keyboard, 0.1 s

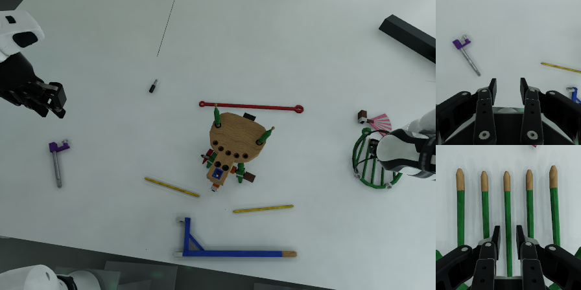R 555 738 329, 7 99 15, 91 0 -41, 22. L -370 444 306, 0 100 0, 100 0 -9, 38. Camera 756, 1 89 45, 100 -1 0

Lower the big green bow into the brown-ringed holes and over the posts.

L> x1
